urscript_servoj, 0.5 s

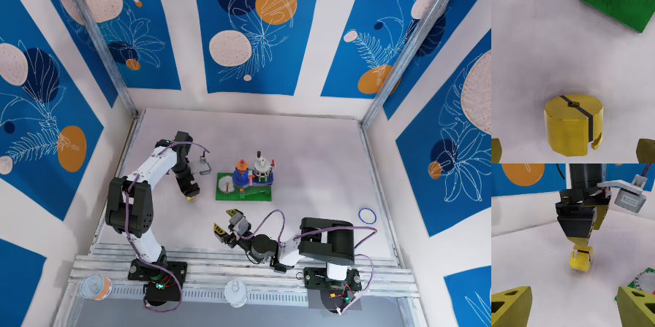R joints 80 106 27 78 30 0, 152 87 136, 63 78 -2, 78 -63 0, 55. L joints -10 98 74 -61 7 52, 318 235 95, 5 -12 -99, -88 -47 1, 87. Camera -165 18 991, 55 0 -84, 4 -100 3
servoj([1.3970, 1.8435, 0.4658, 1.3590, 0.5163, 0.0032]) # right
rq_move(104) # right
servoj([-0.1672, 1.7074, 1.2880, -1.0636, 0.1188, 0.9046]) # left
rq_move(15) # left

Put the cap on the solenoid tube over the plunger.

rq_move(103) # right
servoj([-0.3033, 1.9230, 1.5365, -1.3287, -0.1316, 0.7225]) # left
rq_move(13) # left
